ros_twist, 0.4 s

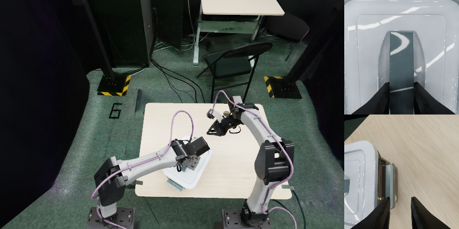R 375 -158 170, 1 64 -77, 79 -48 -39, 22. L 232 -45 153, 31 -18 -94, -52 -86 -1, 24. Camera -80 29 969, 57 1 -82, 2 -100 0

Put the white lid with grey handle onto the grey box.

right_twist: {linear: {x: 0.000, y: -0.001, z: 0.001}, angular: {x: 0.00, y: 0.00, z: 0.00}}
right_gripper: {position: 0.022}
left_twist: {linear: {x: -0.001, y: 0.001, z: -0.022}, angular: {x: 0.00, y: 0.00, z: 0.00}}
left_gripper: {position: 0.000}
